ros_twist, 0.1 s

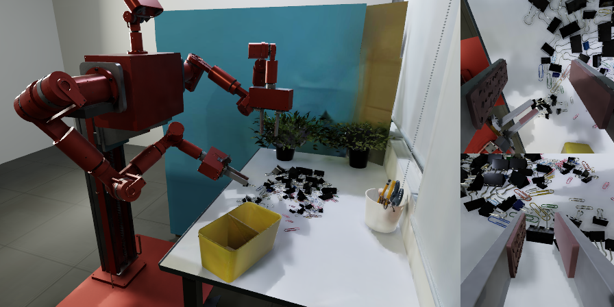R 364 67 60, 85 18 -49, 20 -98 -1, 25. L 415 220 210, 0 -1 -100, 98 -21 0, 54. Camera 667 -928 544, -32 88 -34, 94 34 0

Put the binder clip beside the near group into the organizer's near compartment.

right_twist: {linear: {x: 0.005, y: -0.005, z: 0.009}, angular: {x: 0.00, y: 0.00, z: 0.00}}
right_gripper: {position: 0.021}
left_twist: {linear: {x: 0.000, y: 0.000, z: 0.000}, angular: {x: 0.00, y: 0.00, z: 0.00}}
left_gripper: {position: 0.053}
